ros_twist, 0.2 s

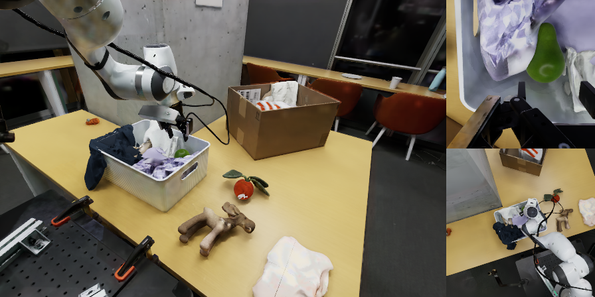R 708 100 190, 21 1 -98, -23 97 -4, 62. Camera 168 -435 621, 72 44 -54, 55 -83 6

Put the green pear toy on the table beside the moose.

twist: {linear: {x: -0.001, y: 0.003, z: -0.001}, angular: {x: 0.00, y: 0.00, z: 0.00}}
gripper: {position: 0.062}
